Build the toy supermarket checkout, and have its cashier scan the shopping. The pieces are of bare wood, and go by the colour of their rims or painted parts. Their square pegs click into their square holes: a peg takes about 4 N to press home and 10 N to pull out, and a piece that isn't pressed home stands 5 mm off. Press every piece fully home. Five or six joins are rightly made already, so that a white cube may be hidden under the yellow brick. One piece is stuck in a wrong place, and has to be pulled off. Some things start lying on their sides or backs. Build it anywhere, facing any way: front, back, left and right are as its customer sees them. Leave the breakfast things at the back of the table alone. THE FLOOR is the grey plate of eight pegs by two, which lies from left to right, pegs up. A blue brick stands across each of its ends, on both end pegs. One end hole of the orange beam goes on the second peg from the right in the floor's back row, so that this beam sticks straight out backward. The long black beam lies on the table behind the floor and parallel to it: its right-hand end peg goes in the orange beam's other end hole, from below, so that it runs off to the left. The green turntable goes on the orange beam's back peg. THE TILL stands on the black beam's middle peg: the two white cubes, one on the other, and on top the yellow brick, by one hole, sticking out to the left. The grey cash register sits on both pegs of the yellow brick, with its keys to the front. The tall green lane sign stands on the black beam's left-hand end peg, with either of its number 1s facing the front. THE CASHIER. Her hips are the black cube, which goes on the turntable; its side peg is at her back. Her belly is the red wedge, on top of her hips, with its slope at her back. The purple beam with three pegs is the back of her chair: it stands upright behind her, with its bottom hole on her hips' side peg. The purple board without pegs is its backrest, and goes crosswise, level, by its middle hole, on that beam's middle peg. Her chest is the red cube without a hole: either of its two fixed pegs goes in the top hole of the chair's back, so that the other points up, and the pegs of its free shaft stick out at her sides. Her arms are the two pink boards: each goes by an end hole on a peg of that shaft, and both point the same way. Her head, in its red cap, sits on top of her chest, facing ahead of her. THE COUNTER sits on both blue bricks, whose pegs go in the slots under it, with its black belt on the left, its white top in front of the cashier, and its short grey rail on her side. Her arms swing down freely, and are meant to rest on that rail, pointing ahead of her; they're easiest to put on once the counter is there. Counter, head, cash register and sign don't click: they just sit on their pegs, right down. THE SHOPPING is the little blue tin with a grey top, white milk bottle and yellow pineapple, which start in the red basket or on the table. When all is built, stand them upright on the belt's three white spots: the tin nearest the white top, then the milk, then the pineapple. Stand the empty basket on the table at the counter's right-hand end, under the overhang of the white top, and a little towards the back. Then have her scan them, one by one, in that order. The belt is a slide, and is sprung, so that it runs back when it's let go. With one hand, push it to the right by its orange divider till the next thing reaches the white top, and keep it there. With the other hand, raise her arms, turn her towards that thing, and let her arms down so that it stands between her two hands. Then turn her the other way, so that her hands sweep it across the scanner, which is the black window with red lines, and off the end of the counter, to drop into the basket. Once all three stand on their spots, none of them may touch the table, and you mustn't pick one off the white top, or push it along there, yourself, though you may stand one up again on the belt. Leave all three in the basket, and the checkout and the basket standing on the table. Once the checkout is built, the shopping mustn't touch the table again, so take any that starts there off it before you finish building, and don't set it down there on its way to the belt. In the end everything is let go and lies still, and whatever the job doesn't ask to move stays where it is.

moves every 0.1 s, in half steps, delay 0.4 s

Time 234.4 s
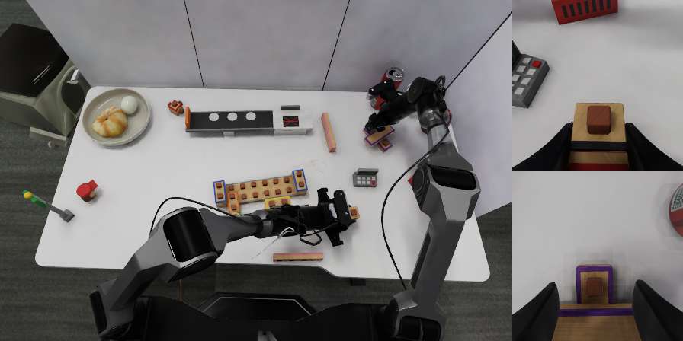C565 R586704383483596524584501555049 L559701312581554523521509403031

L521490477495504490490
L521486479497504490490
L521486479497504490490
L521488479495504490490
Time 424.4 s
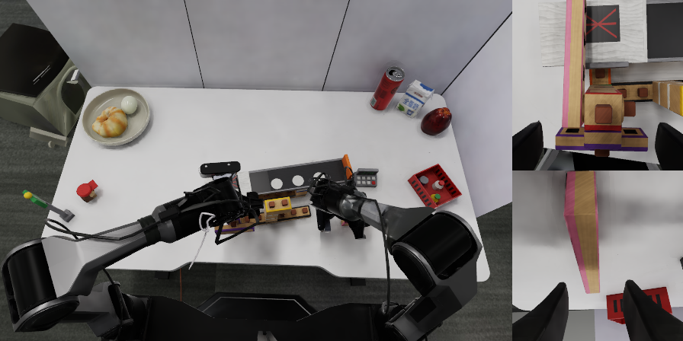C565 R571702311563577504496498600035 L483672308498596528599499512077

hold
hold
R512514499
R522524499498500500500
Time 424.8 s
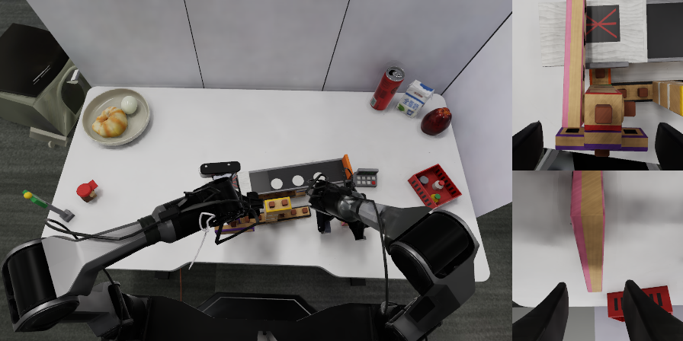C565 R571702310565576504495499600035 L483672308498596528599499512077

R524528501
R520528503
R516524505
R514522505
R512520505
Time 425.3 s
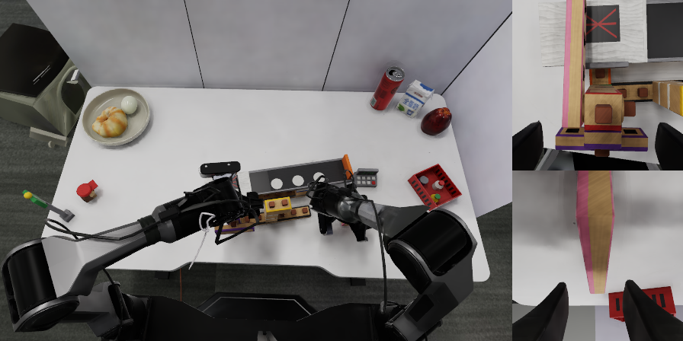C565 R573703310566575504495500600035 L483672308498596528599499512077

R508516504
R508514504
R510516503
R508516504
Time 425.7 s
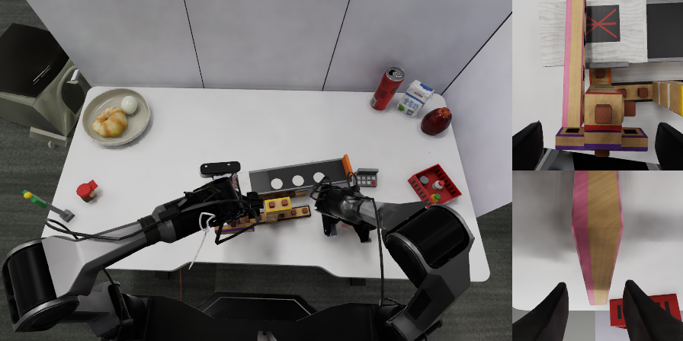C565 R576707310566575503495500600035 L483672308498596528599499512077

R506512504
R502508502
R500504502
R500504502
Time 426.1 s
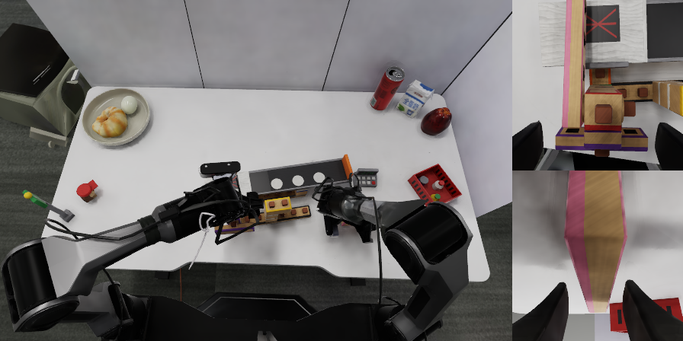C565 R577708310566575503495500600035 L483672308498596528599499512077

R500504502500502504464
R500504502500502504464
R500502500500502502479
R500502500500500502485
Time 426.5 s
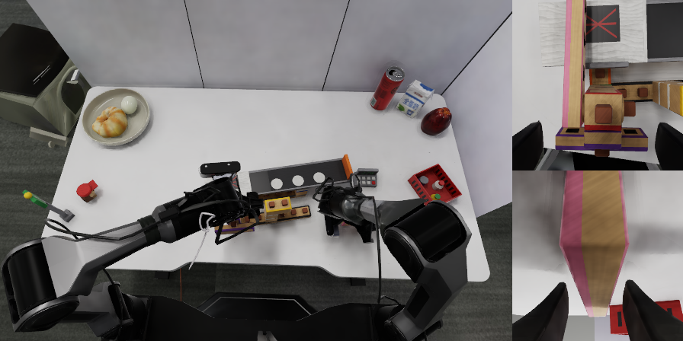C565 R578709310566575504495500600035 L483672308498596528599499512077

R500502500500500502486
R500502500500500502486
hold
hold
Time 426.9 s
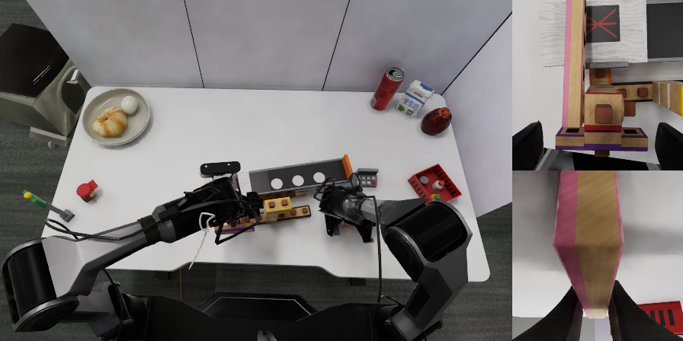C565 R578709310566575503495500600015 L483672308498596528599499512077

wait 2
R498488500 L492500529510504497491
R496472500 L486502559520506495491
R496460500 L481506581528508494500
R498462498 L484504569524508497500
R494442502508496502490 L482502571526510496491
R489422509517492509490 L479500577530514496491
R487414509521490511490 L477500580532516496495
R484412501521486511490 L475498580534518498490
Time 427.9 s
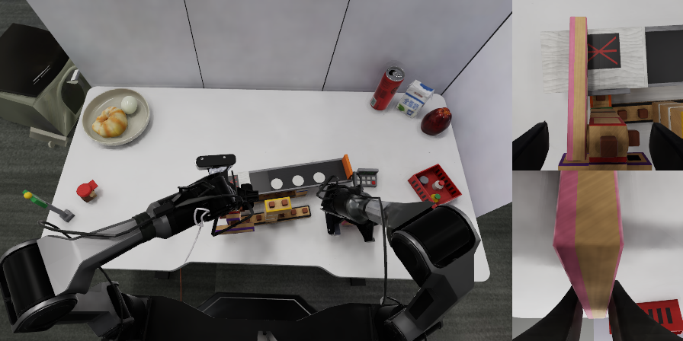C565 R578707310564577504494500600015 L481672316500593536599496510069

R482410497521482511490 L473496578534522500490
R484418495517482511490 L476494568530522500495
R482418493517478509490 L476494564530526502490
R477416491517474509490 L474494560532528504491
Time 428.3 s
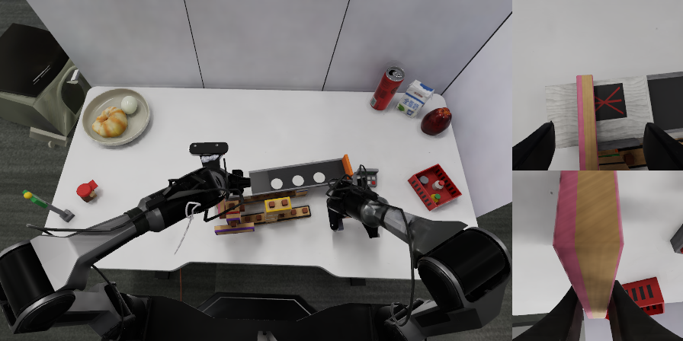C565 R576697313557581515490489599015 L478673327505587549600493503057

R481430491512476507490 L479496547526524502500
R475430491512472507490 L480498539526530504490
R468424494512466507490 L480498535528534504490
R474440496508472504490 L485498525522528505500
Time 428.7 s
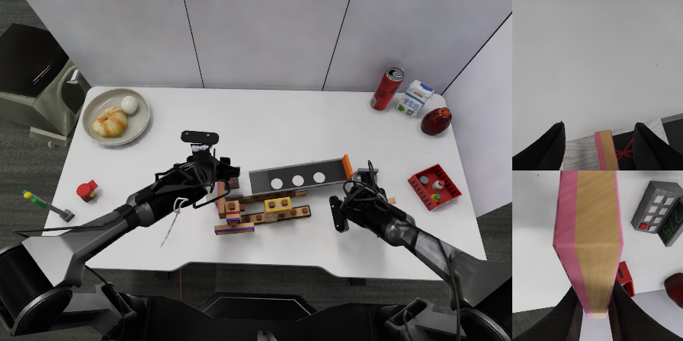C565 R573685314549582529482477596015 L473672337510579560599493493045

R466440498508468502490 L489502515520532505491
R456434501510462501490 L486506507520538505491
R444428505510456499490 L488512495520546505487
R438430508508452498490 L491514485520550505490
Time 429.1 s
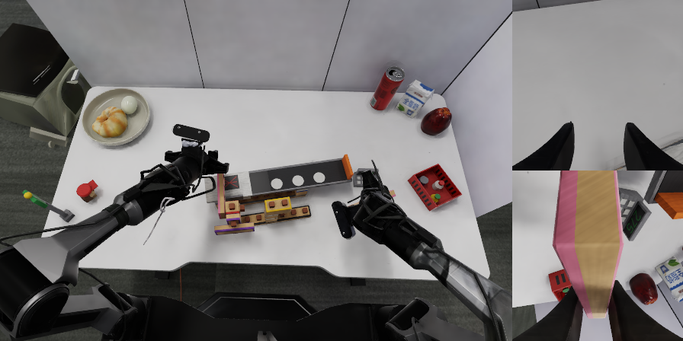C565 R569673313537582544466467588015 L468673345519569570597498476032

R430438510506450496490 L498518466516554503489
R427446512504450492490 L501522452512554501493
R419454515501450490490 L506526432508554498490
R411462519501450488490 L509526421506554496493
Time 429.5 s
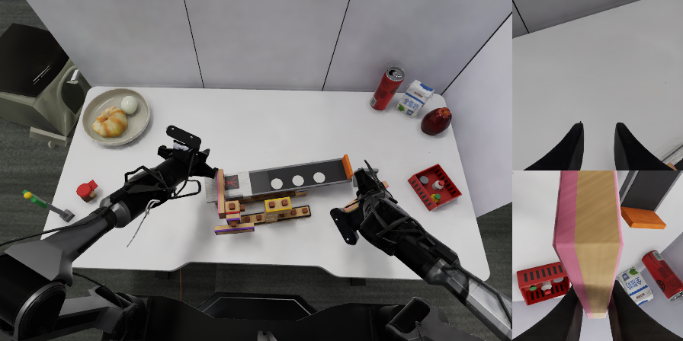C565 R562665314526580555448464577015 L465674346531562572590504458017

R405474520499452486490 L513522415502550494500
R403482522499454486490 L515520413500548492500
R427486514499466490490 L512514433498534492500
R427492514499470490490 L512510433497530490500
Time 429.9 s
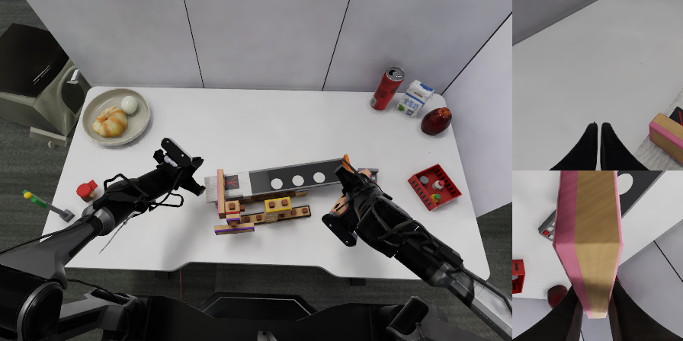C565 R551658317514578561427466560015 L463678339550558565575509434000

R421498515497468488490 L512508427497530488500
R421500515497470490490 L512508429495530490500
R419508515497470490490 L515506423495530488500
R415514515497470488490 L515502417493530484500
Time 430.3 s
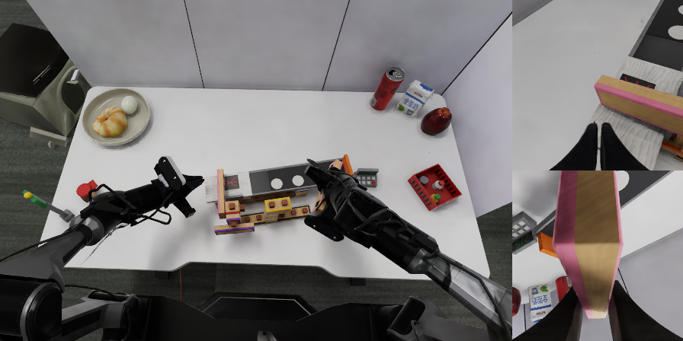C565 R538657320505578562413473541015 L463681327565556552559507419000

R411520515497468488490 L514500409493532482500
R411526515497470488490 L512498433495524486500
R413532513497472488490 L510498459496514492500
R413534511495474488490 L507500480496506494500
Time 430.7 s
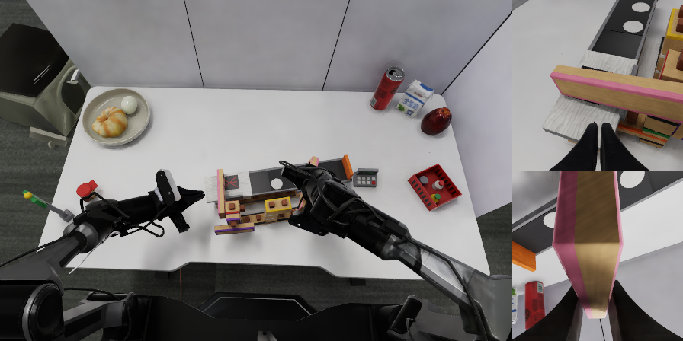C565 R527659324501579561406481527015 L464681317574553541546503412000

R434522506498480492490 L505500486496504496500
R438526506498482494490 L505500486498504496500
R436532506498482494490 L505500488496502496500
R434536506498482492490 L503500490
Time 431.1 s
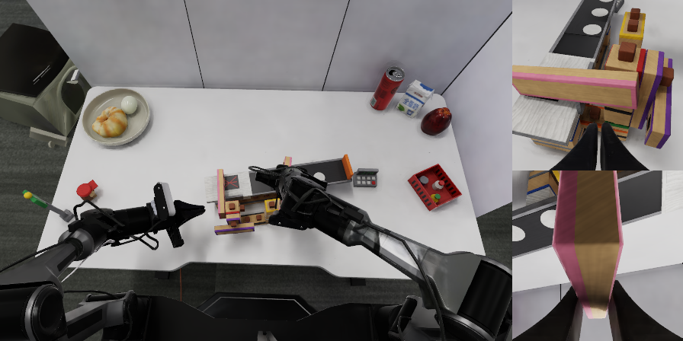C565 R516665327498581559402488514015 L465681309581550532537500407000

R442530502498484494490 L502500494
R452524499498486496490 L502500496
R458518499498490496490
R462514498498490498490
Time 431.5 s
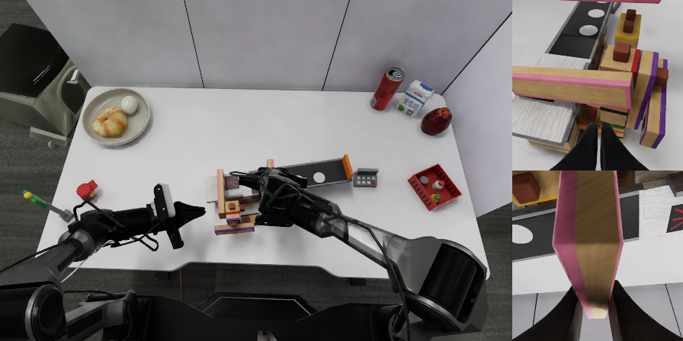C565 R505674329497583556400495503015 L466681308582549531536499407000

R466510498500492498490
R470506496500494498490
R472504496500494500490
R474502496500494500490
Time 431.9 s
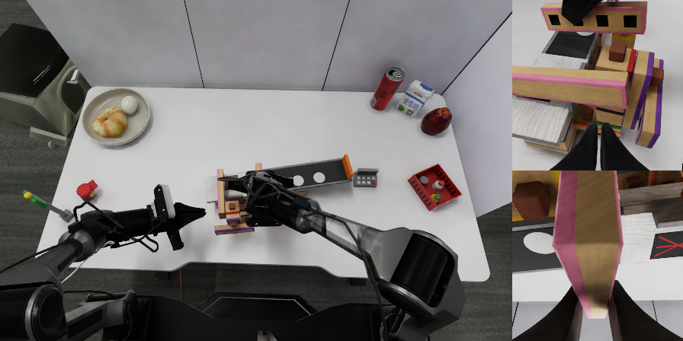C565 R499680330497584554400498497015 L466681307582549530535498406000

R476502497500494500490
R476500495
R478498495500496500490
R480492495
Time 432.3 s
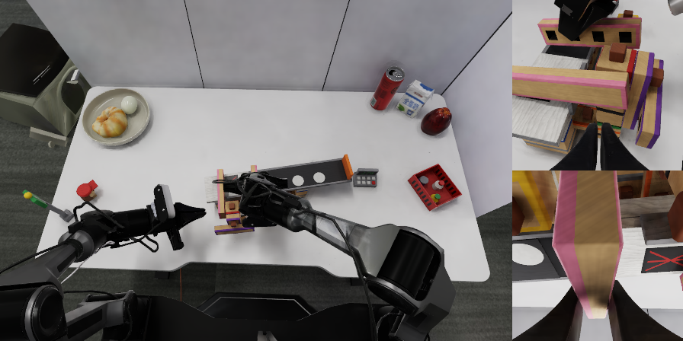C565 R497684330497585553400500494015 L466681307582549530536498407000

R482490495
R486488493
R486488493
R486488493
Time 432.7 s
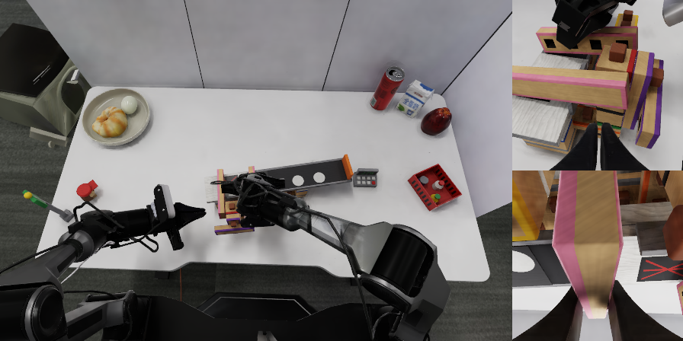C565 R496685331497585552400500493015 L466681307582549530536498407000

R488488493
R492492493
R496496496
hold
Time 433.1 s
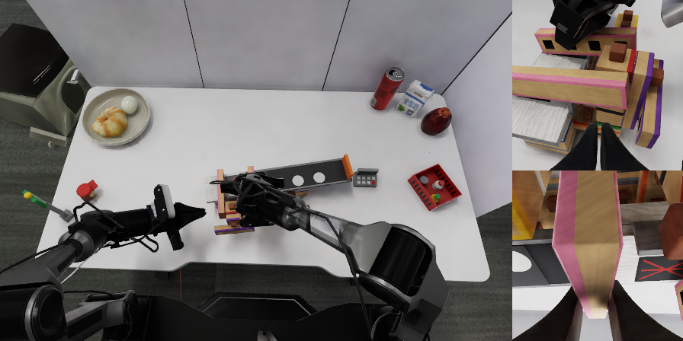C565 R495685331496585552400500492015 L466681307582549530536498407000

hold
hold
hold
hold
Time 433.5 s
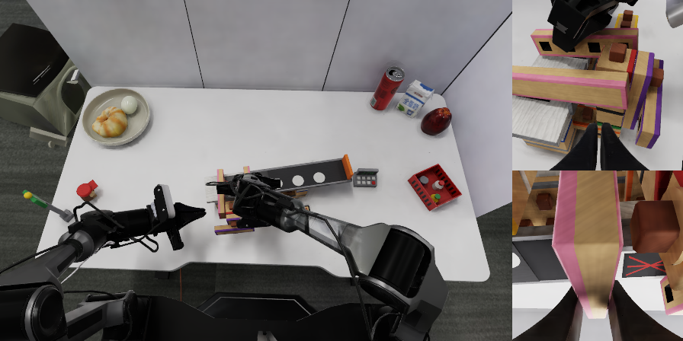C565 R492684330494585553400499491015 L466681307582549530536498407000

hold
R498500500 L510506503
R494500498500502500490 L522512507
R494500498 L529516510
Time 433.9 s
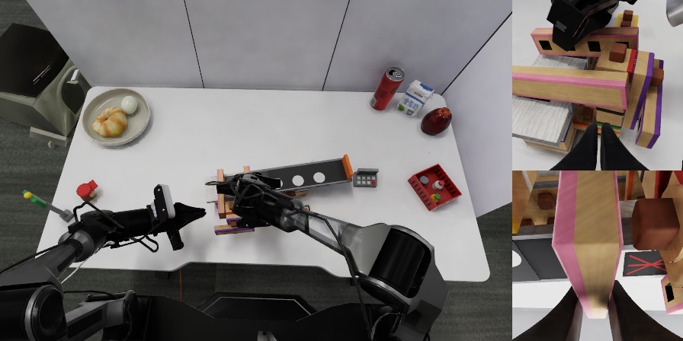C565 R493684330495585553400499491015 L466681307582549530536498407000

L527518512
L519516509
L510512507
L504508506
L508506504
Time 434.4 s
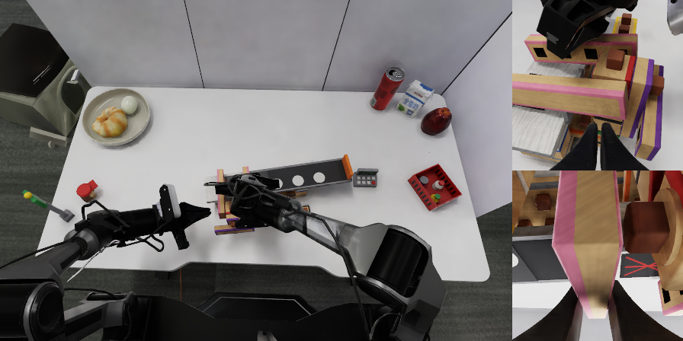C565 R492684330495585552400500491015 L469682308582548530535498406000

L512506503
L510506505
R498500500 L506506506
R494500498 L502504506
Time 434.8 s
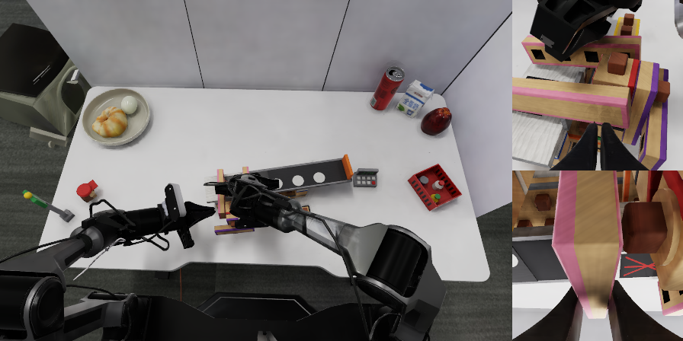C565 R492684330495585552400500491015 L471683309582548530536498407000

R490498499 L500504506
R490498499500500502490 L500504506
R490498499 L500504504
R488498499 L500502504
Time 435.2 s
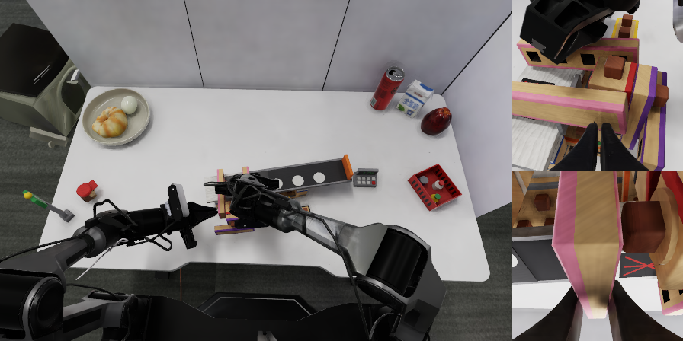C565 R492684330495585552400500492015 L472683309582548530536497407000

R490500499 L502500504
R496500498 L500500504
hold
hold
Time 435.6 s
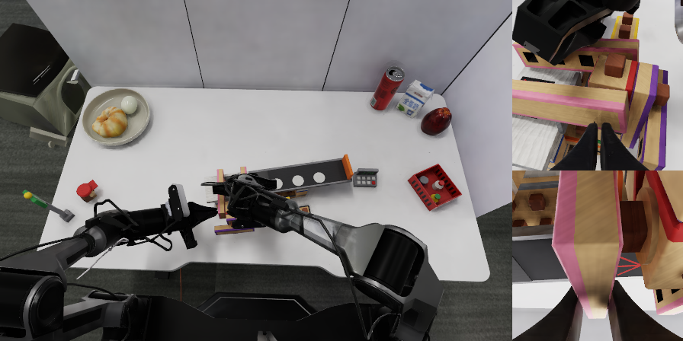C565 R490684330495585553400499492015 L472684309582549530536497407000

hold
hold
R490498497500498504490
R484496495
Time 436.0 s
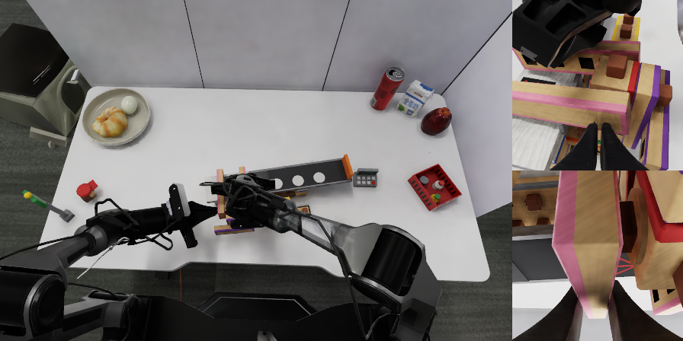C565 R490684330495585553400499492015 L473684309582549530536498407000

R480494493498498506490 L502496500502502498500
R475494491498498506490 L506494498
R469492490500498508490 L508492498502504496500
R465490490501496510490 L510492497502504494500
R467490490501496510490 L510492497502504496500
R469492492501496510490 L510492495500504496500
R469490492501496510490 L510490493500504494500
R469490492501496512490 L510490493500504494500
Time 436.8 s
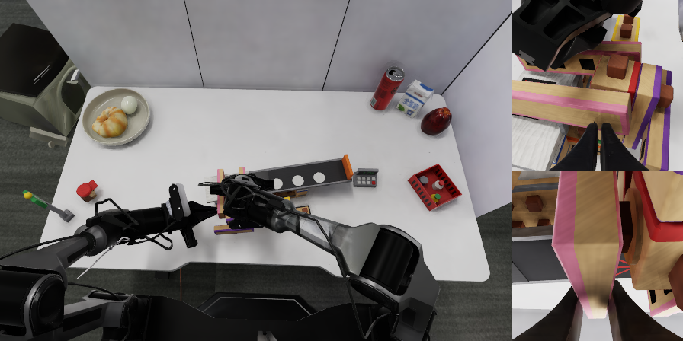C565 R489684329496585552400500492015 L472684309582549530535499407000

R469490492501496512490 L510492493500504496500
R469492492501496512490 L510492493
R478492495500498508490 L506494496
R484494499500498506490 L504496498500502498500
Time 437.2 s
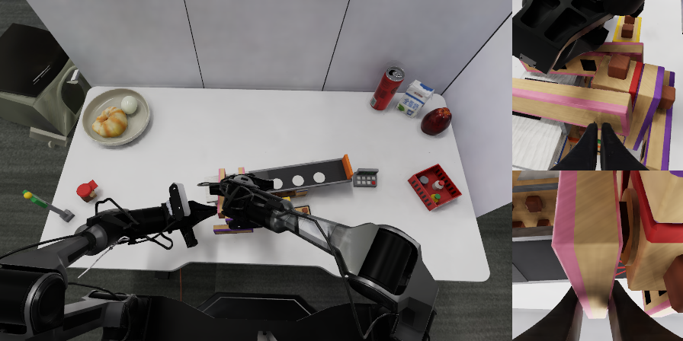C565 R489684329497585552400501492015 L472684310582549530535499407000

R490498501502500504490 L500496498
R496498502 L498498498500500498500
R500500504500502502490 L498500500
R504502506500502500490 L496502500500498500500
R504502506 L496500500
R504500506 L496502500
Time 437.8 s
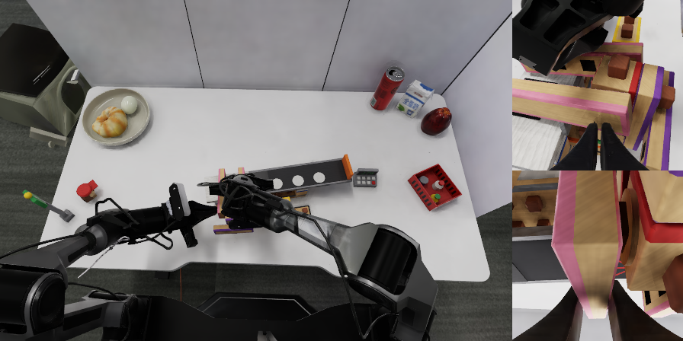C565 R489684329497585552400501492015 L472684309582549530535499406000

R504500506 L496502500
R504502506
R504502506 L496502500
R504500506 L496500500
R504500506
R504502504
R502500504
R504500504
R504502504
R504502502
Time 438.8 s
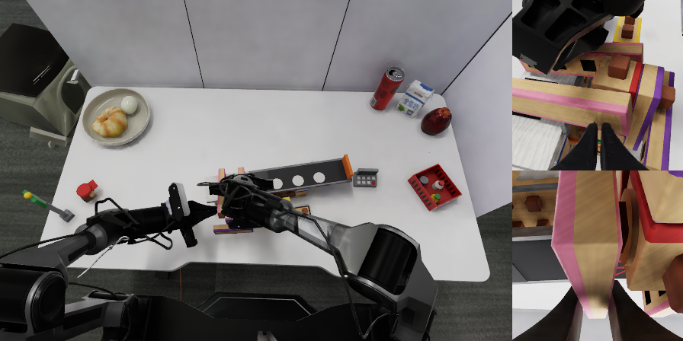C565 R489684329497585552400501492015 L472684310582549530535499407000

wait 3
R502502500500500498515 L494498496
R502502500500500498515 L488494495
R502502500500500498512 L477490491
R508502500 L469490488
R510504499500498494500 L453484481
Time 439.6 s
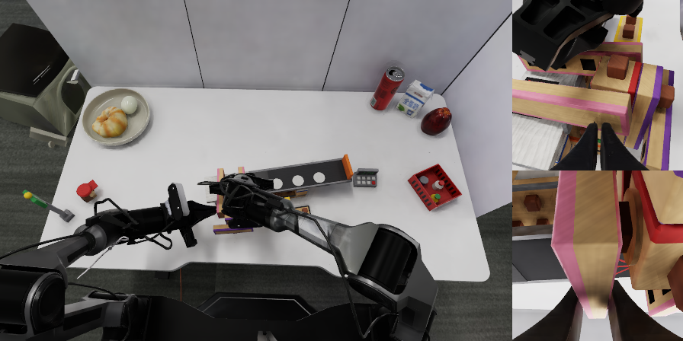C565 R489684330496585552400500493016 L472684310582548531536499407000

R510504499500498494500 L449484477498500500500
R510502499 L465492480
R510502499 L483500487
R506502500 L494504494
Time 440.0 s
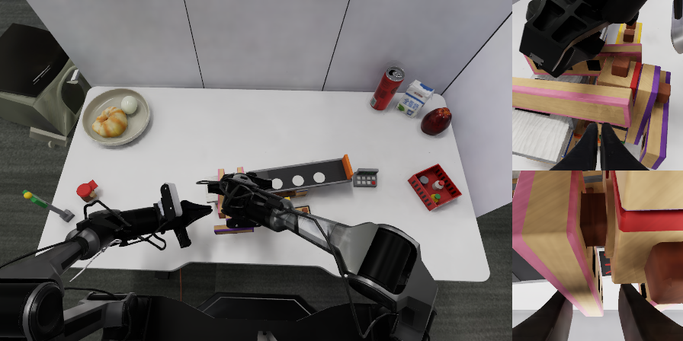C565 R488684330494585552400498493029 L468681309582547532537500407000

R506502500 L496506496
R506502500 L496506498
R506502500 L496506498
L496506498
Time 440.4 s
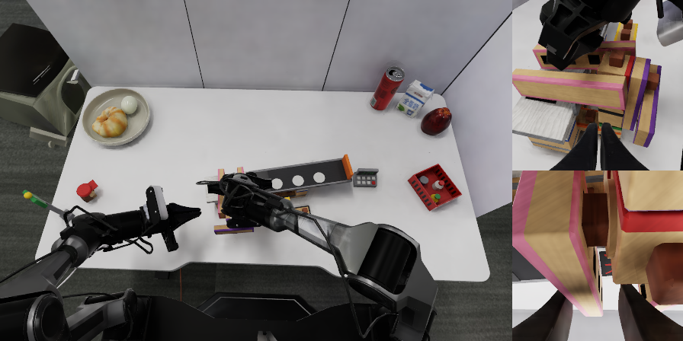C565 R488684330495585552400498492029 L463678307583546532536500407000

L496504500
L496504500
L498504500
hold
